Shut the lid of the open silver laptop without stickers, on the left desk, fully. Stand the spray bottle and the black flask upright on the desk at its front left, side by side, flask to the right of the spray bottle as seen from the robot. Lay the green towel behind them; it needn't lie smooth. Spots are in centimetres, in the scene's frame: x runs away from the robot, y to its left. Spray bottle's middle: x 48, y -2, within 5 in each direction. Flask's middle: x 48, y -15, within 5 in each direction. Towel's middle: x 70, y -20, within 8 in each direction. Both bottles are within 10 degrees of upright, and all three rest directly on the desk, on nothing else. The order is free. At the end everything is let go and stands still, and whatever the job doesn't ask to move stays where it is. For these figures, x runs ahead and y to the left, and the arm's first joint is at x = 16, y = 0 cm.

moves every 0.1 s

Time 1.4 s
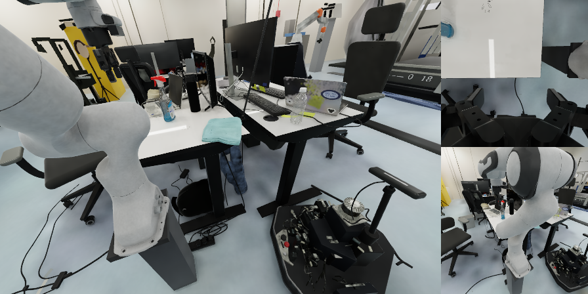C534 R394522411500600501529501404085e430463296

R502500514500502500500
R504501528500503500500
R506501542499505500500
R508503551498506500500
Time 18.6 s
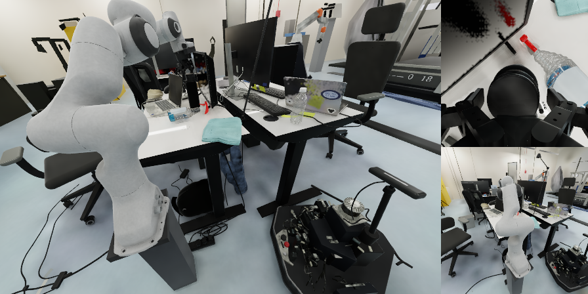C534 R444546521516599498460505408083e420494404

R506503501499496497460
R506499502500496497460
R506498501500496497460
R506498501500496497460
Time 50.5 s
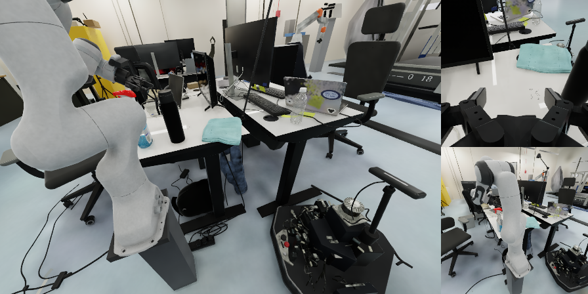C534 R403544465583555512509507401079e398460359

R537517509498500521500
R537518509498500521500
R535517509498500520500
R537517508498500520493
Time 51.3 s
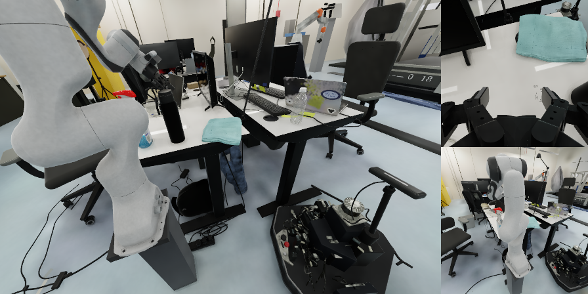C534 R428551470559581507504505400072e412457356

R529516504499499514500
R534518505499499515500
R529515504500500513500
R532514504500500512500
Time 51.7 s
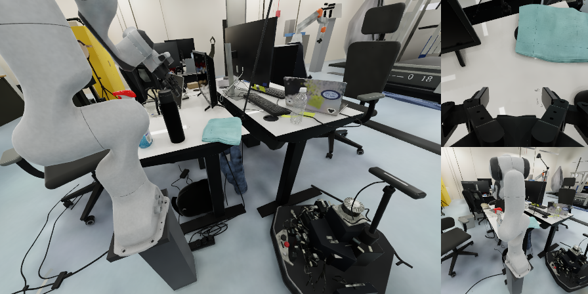C534 R438555471548587505502504400072e415457356

R533515504500500513500
R537517504500500514500
R531515504500500511500
R535516504500500510494
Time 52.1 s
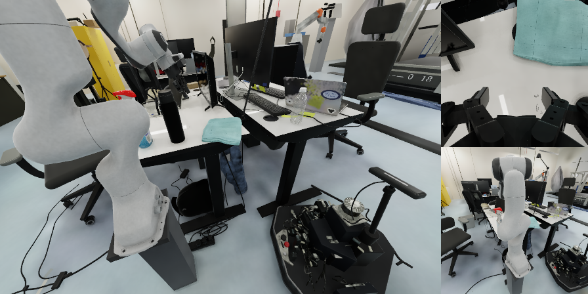C534 R449558470537593504501504400071e418457357

R536518506500500509494
R540520507500500510500
R534518507500500507500
R538517508500500507500
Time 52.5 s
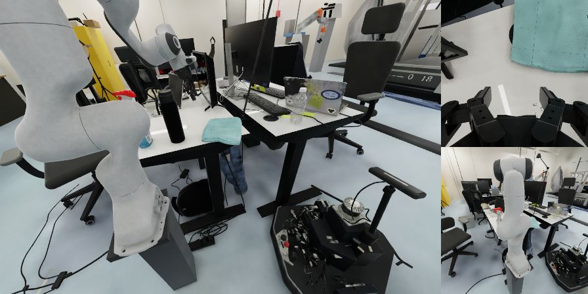C534 R458561469527596503500503400066e420457358

R539517510499500508500
R544517511499500509500
R539514512500500506500
R542515512500500506495
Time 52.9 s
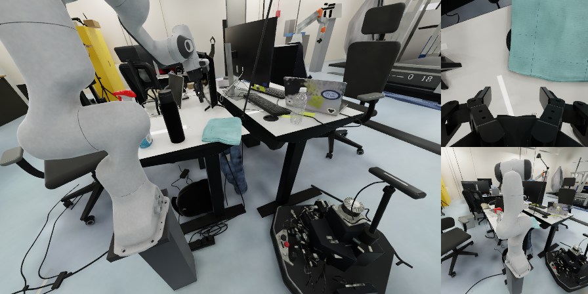C534 R469565469516599502499502400065e421459364

R541516513499500506495
R540516513499500507500
R538515512498500506500
R527512511498500503500
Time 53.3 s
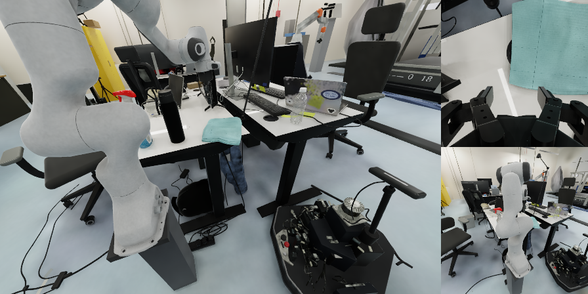C534 R479568469508600502498502400061e422462369

R522511511498500503500
R517510511498500503500
R516509510498500503500
R517509509
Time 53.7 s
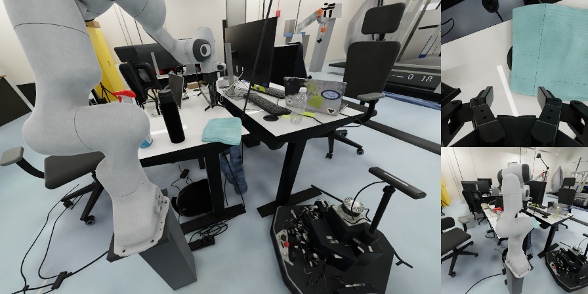C534 R485570470504600501498502400061e424464373

R516508508498500502500
R514508508
R514508508499500502500
R514508508499500502500
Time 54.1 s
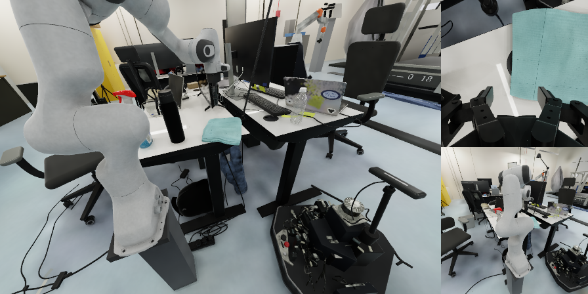C534 R488571470502600501498501400061e425466376

R512508508
R510507508
R507506508
R504505508
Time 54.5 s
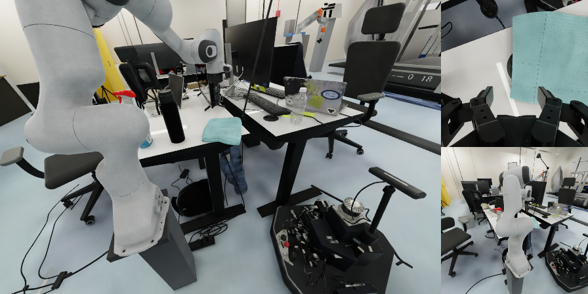C534 R490572470500600501498501400061e426467377

R504505507
R504505507
R504505506
R504504504
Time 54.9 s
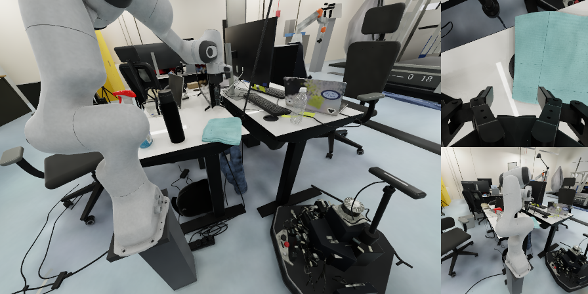C534 R490573471500600500498500400061e426468379

R503502502
hold
R501498499
R500498499
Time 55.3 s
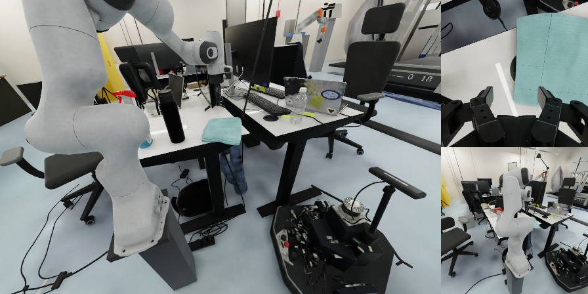C534 R491573472501600500498500400061e426469380

R500498498
R499498498
R499499498
R498499498
R498499499
R498499499
R498499499
R498499499
R498499499
R498499499
R498499499
R498499499
R499500498
R499501498
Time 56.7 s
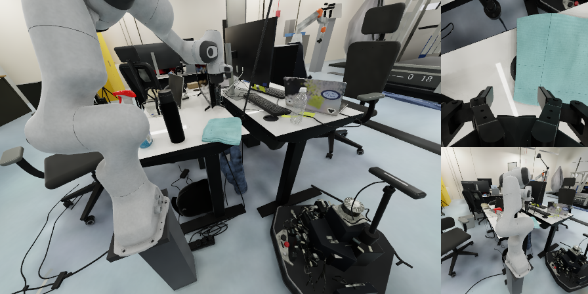C534 R491573472501600500498500400061e426468380

R500501498
hold
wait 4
R499512500500499500500
R497525499
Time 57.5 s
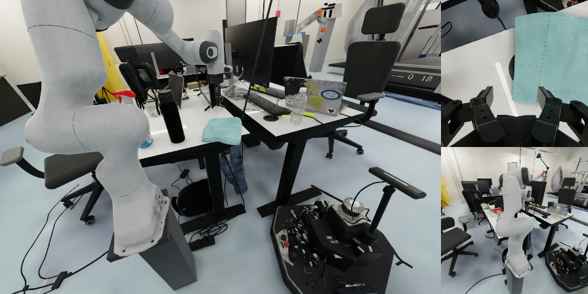C534 R490574471500600500498500400061e426468380

R496539498500498500495
R496549499500497500495
R498542502
R501541504
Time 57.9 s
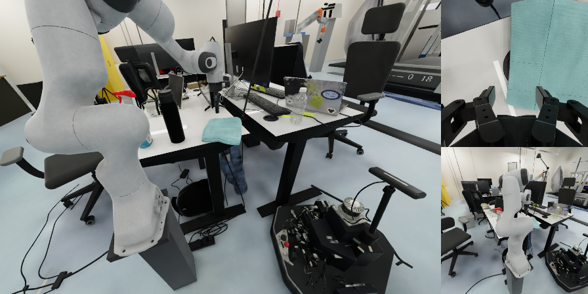C534 R488584469499600499500499400055e425470382

R504538505
R505536506
R506535506
R506530506
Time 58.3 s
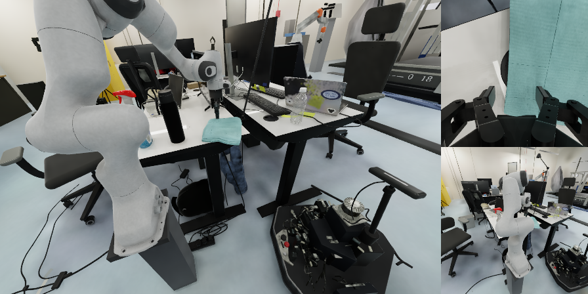C534 R487592469499600499501499400055e425473385

R506525507
R506518507501500499460
R505512507501500499460
R505509507502500499460
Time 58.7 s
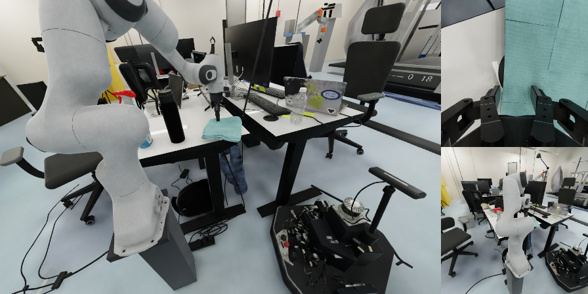C534 R488596468499600498501498400042e426474387

R504509508502499499460
R503510506501499500467
R503511503500500500476
R503512502500500500485
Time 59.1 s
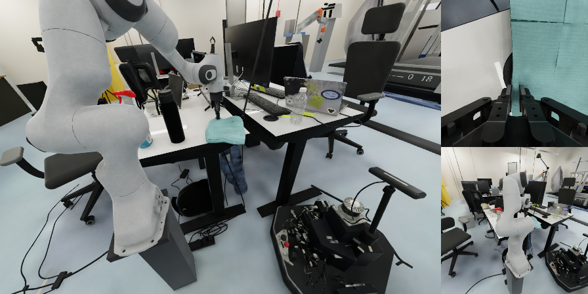C534 R488595470500600500501500400009e426474387

R503511502499500500491
R503509502499500500491
R503507501499500500491
R503507501
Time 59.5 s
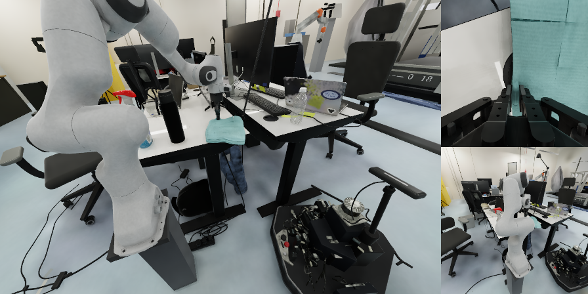C534 R488596470500600501501501400009e426474387

R503507501
R503507501
R503507501
R503496501
R503485501
R502471501
R500457500
R496442498
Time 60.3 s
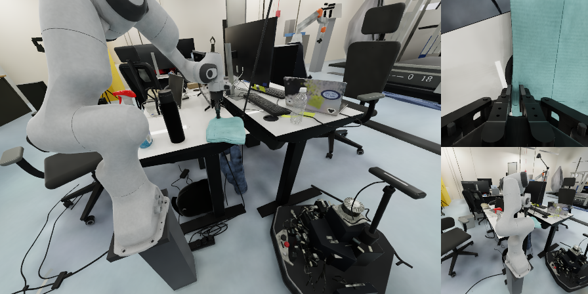C534 R488592471499600501502501400009e427473385

R492431496
R489431495
R488435495
R490453495
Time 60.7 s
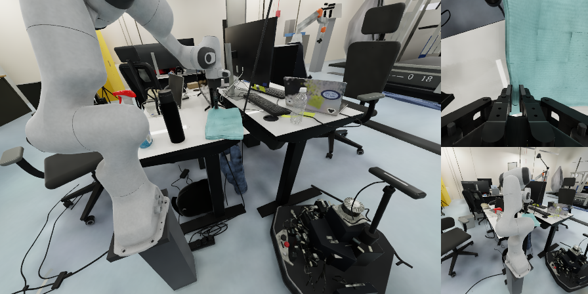C534 R486576471499600502503502400009e426467378

R494470494498502499491
R498484494498503498491
R500490494497503498491
R500492494497503498491
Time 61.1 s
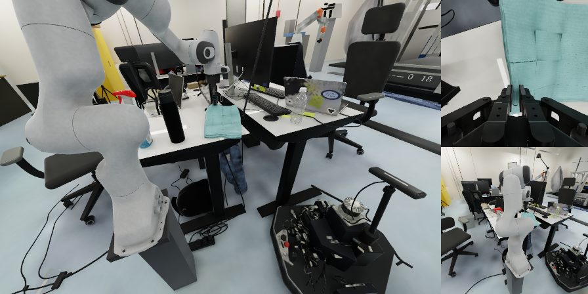C534 R485572471498600502503502400009e426466376

R500492494497502498491
R500492496498502498491
R500492498
R500493499
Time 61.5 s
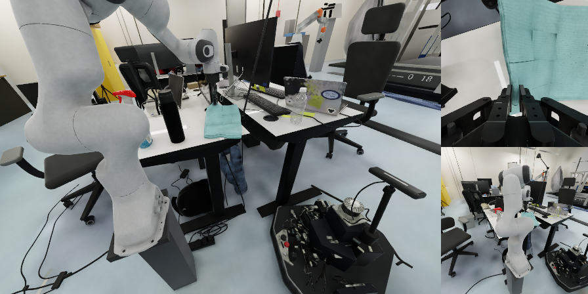C534 R485571469500600500501500400009e425465375

R500496499
R500498500
hold
hold
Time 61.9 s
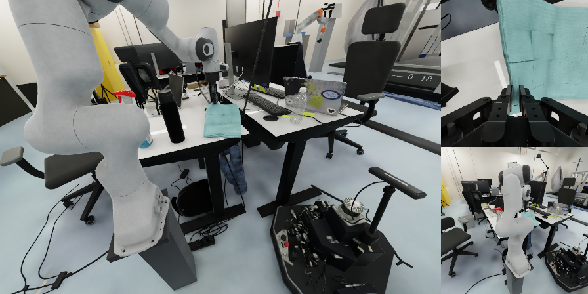C534 R485570469500600500501500400009e425465374

R489489501500497500491
R477477501500494500491
R460463502500491500491
R447453502501489501491
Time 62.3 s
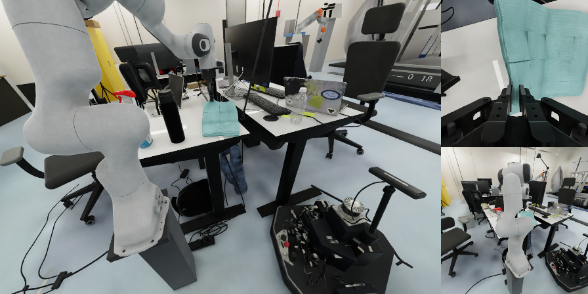C534 R479564470501600498507498400009e424463371

R443458503502489501491
R445468502502490501491
R449479501501491501491
R463490498500494501491
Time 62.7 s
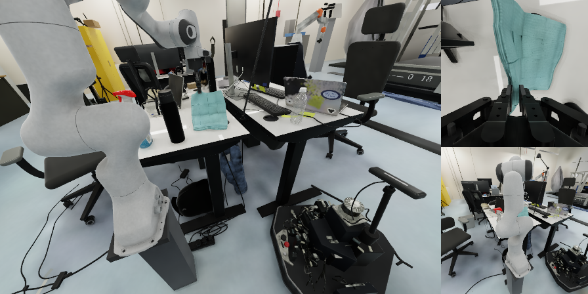C534 R463553472501600500517500401009e422459363

R463496499500495501491
R461498501500495501491
R455497502501494501491
R463497502501495501491
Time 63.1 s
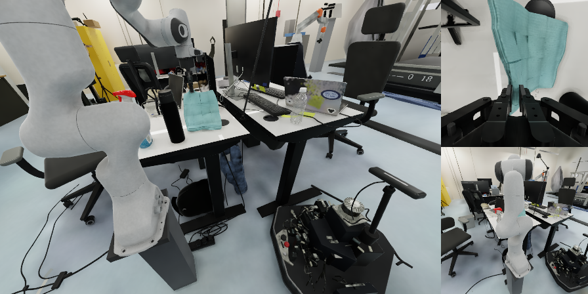C534 R454552473500600499521499402009e421458361

R461498503501495500491
R460500504501494500491
R455502505500494500491
R463502504500495501491
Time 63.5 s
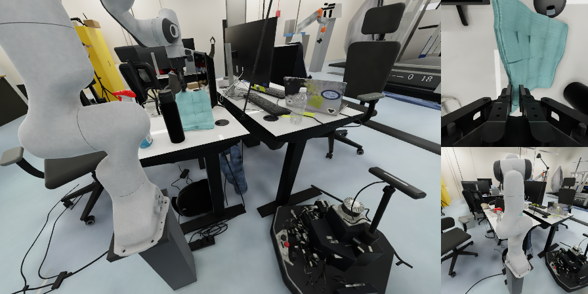C534 R440551475500600500527500404009e419458360

R464507508500496501491
R465512512501496500491
R462516517501496500491
R469516517501497500491
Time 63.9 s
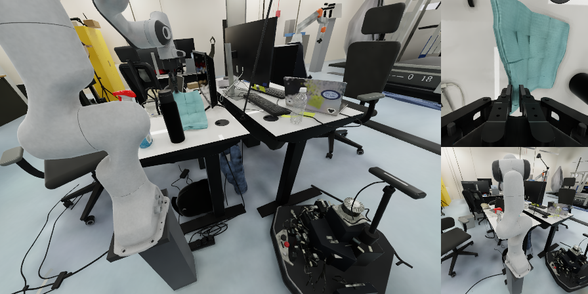C534 R429553476500600499531499405009e417458361

R471523524
R474528530501498501491
R472532536
R477528533
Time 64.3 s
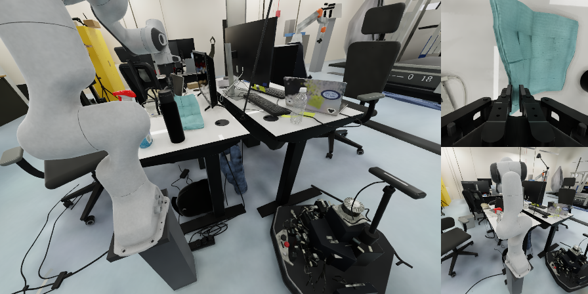C534 R422559480501600498534498406009e414461366

R478531535
R480534537
R479537540
R483532535
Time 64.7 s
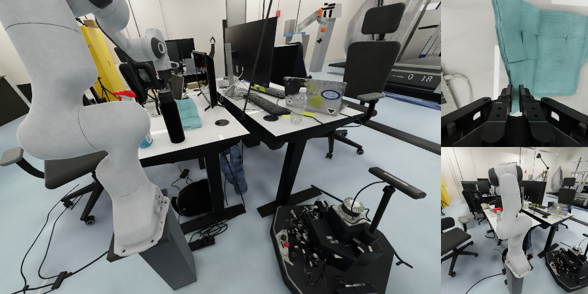C534 R417565486501600498534498406009e411464373

R483535536
R483538537
R483539537502500502491
R484543537
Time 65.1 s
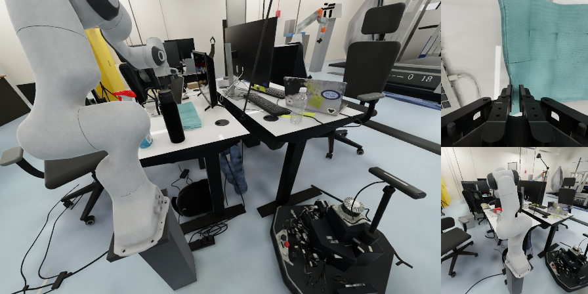C534 R413574492502600498535498406009e407470381

R486544535502501502491
R489539532502501503491
R492535528502501503491
R494531524502501503491
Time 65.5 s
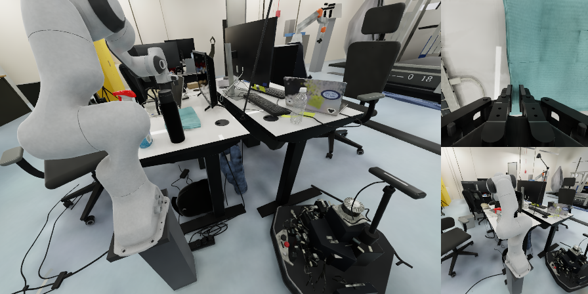C534 R409585499503600498535497406009e405477388

R495527521502501503491
R496524519502501504491
R496520517502501504491
R496518516502501504491
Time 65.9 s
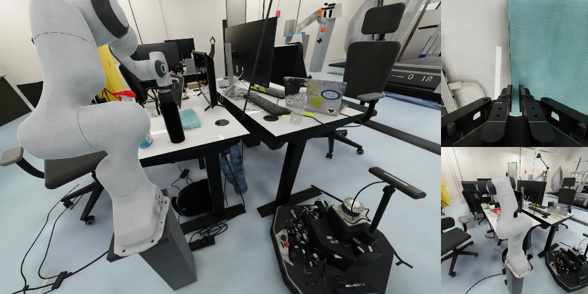C534 R409589501503600498535497406009e404480391

R496518515502501504491
R496518515502501504491
R496519514502501503491
R496518514502501503491
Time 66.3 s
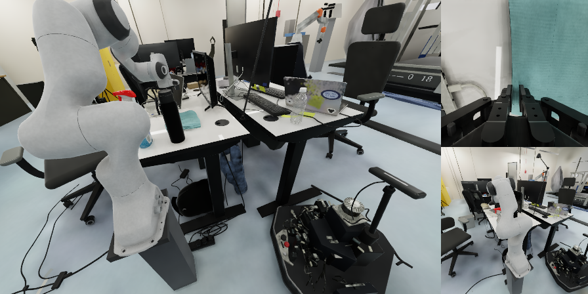C534 R409591502503600498535497406009e404481393

R496516513502501503529
R496513513502501504529
R497511512502501504527
R497510512502501504519
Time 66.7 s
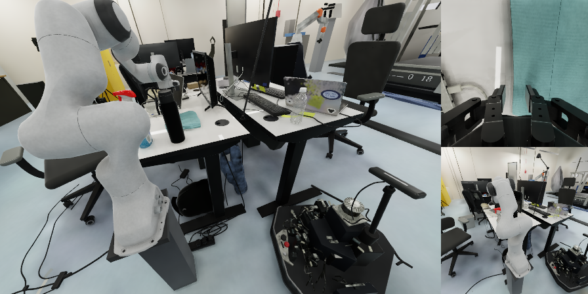C534 R409593502503600498535497406032e404482394

R497510511502501504510
R497510511502501504500
R498509509502500503500
R499507506
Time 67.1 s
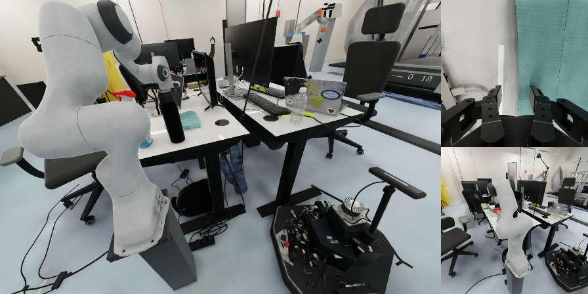C534 R408595504500600499533499406038e404484395

R499503504
R499500501
R499498500
R500498499
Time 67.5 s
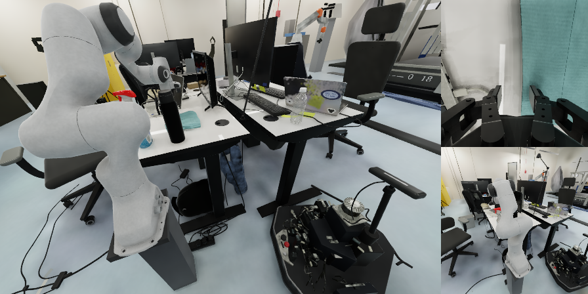C534 R408595505500600500534500406038e404485396

R500498498
R500499498
R500499498
R500499498
R500499498
R500499498
R500499498
R500499498
R500499498
R500499498
R500499498
R500499498
R500499498
R500499498
R501499498
R500499498
hold
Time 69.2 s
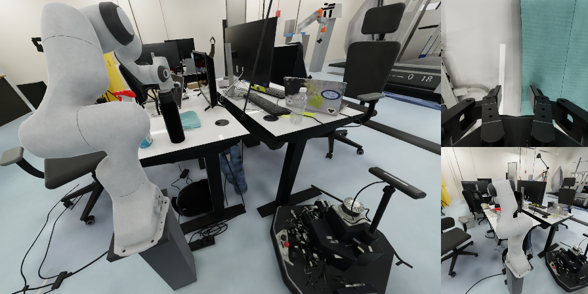C534 R408595505500600500534500406038e404484395

hold
hold
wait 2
R500484500
R500467500
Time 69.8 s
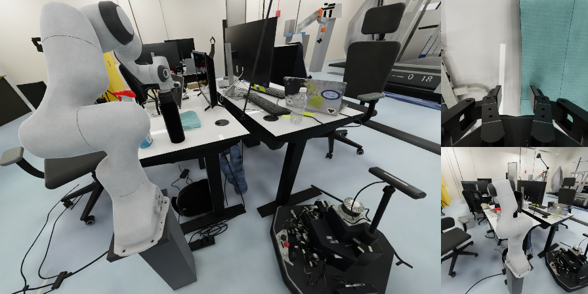C534 R408594505499600500534501406038e405483395

R503446502502496499507
R506431502503492497507
R511437505505485495509
R515449506507480494500
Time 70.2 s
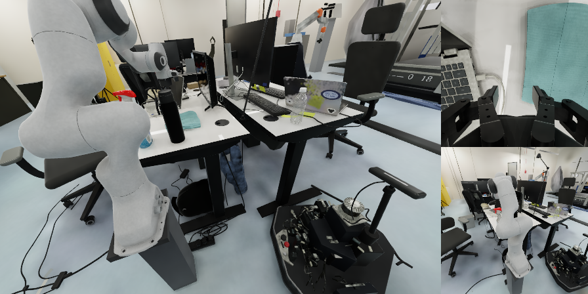C534 R408578507499600505540505408047e406478390

R517464507508477493508
R519475507508475493500
R520479508509475493507
R521478509510474493500
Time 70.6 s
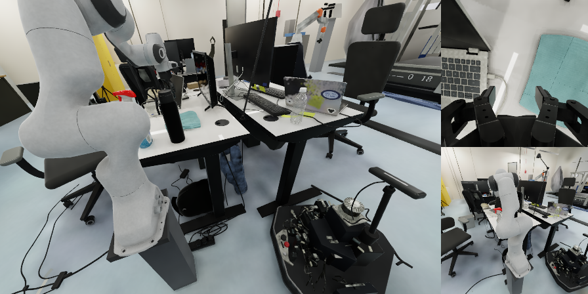C534 R412566510502599516563511423057e408473385

R520476509511474493509
R518474509511474494505
R517473508511474494508
R516473508511474494505
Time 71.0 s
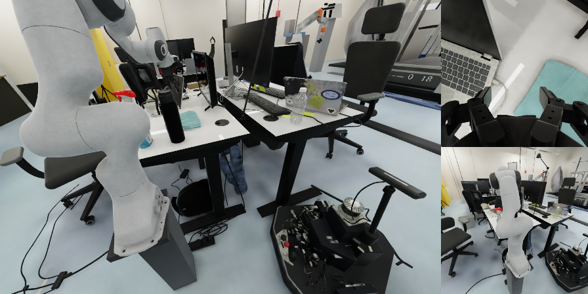C534 R417559513501596527581515444067e411469381

R516473508511474494508
R516473509511474494505
R515474509510475494507
R514474510510475495500
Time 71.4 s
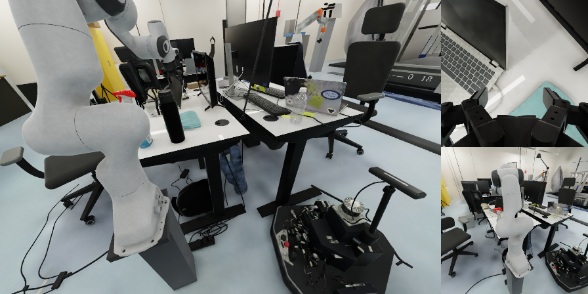C534 R421551516499593537593514466074e414467378

R512474511511475496507
R512475512511474496500
R511477516511474496506
R509480519511474496500
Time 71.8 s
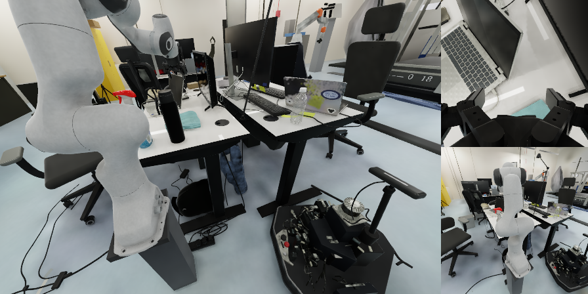C534 R425543519491588546599512496083e418466376

R506483527511474496500
R503485534511475496500
R502490532508482497500
R502495535508485498500
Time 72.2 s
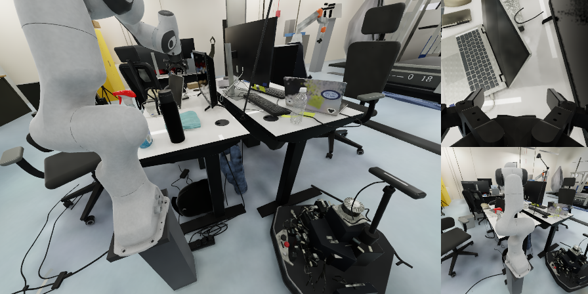C534 R425538524484584552598507519084e421466377

R501499535507486498500
R501500535506486498500
R502500534505488499500
R502500531504490499500
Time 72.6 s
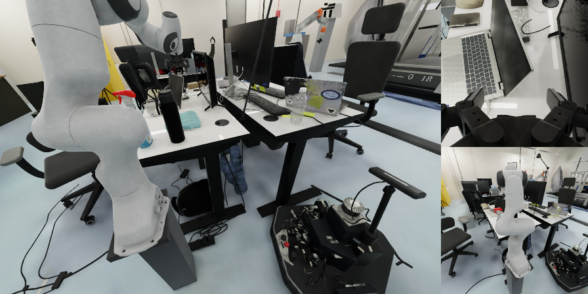C534 R425537530480581554595502532084e422469381

R502500527503491500500
R501500524503492500500
R501500523503492501500
R501500522503492501500
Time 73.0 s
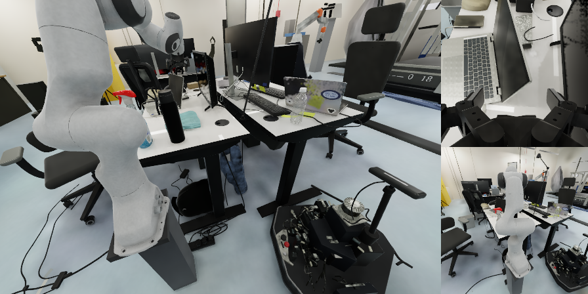C534 R425536534477580555592499539084e423471384

R502501520502493501500
R502502517501495501500
R502502514500497502500
R502502512
